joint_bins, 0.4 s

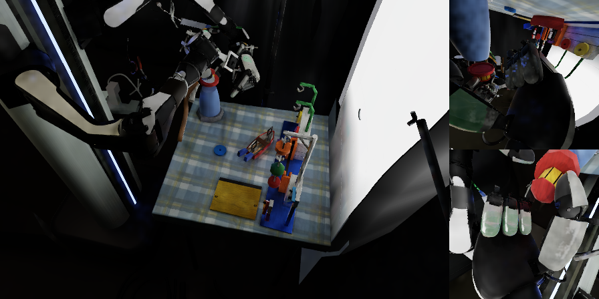R joints 1 -102 65 -131 44 32, 285 191 184, -16 -7 -99, 42 -91 -1, 34, tips 49 107 69, 59 55 80, 27 85 -4, 45 78 -12, 57 81 -32. L joints 81 -66 104 25 -93 -34, 328 242 95, -63 -77 6, 77 -63 2, 89, tips 31 -132 75, 37 -17 85, 18 -76 6, 34 -76 -8, 48 -75 -21. Camera 505 -573 815, -13 59 -79, 98 21 0

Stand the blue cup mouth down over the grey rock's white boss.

125 125 129 126 124 128 52 128 128 128 128 128 128 128 128 128 128 128 128 128 128 128 111 145 127 147 136 128 254 128 128 128 128 128 128 128 128 128 128 128 128 128 128 128
